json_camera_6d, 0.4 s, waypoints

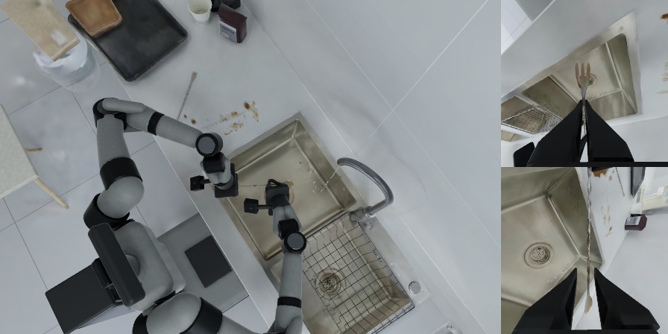R 69 60 1320, -21 -52 83, -4 -84 -54, 27. L -59 63 1304, 21 25 95, -6 -96 26, 4. Camera 1567, 0 -26 -97
{"right": {"position": [0.069, 0.060, 1.320], "rotation": [-0.977, 0.145, -0.154, -0.040, -0.840, -0.541], "gripper": 0.027}, "left": {"position": [-0.059, 0.063, 1.304], "rotation": [-0.976, 0.111, 0.187, -0.059, -0.963, 0.262], "gripper": 0.004}}

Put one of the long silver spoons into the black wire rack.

{"right": {"position": [0.066, 0.056, 1.319], "rotation": [-0.976, 0.145, -0.160, -0.038, -0.844, -0.535], "gripper": 0.000}, "left": {"position": [-0.059, 0.063, 1.304], "rotation": [-0.975, 0.115, 0.191, -0.063, -0.963, 0.261], "gripper": 0.000}}
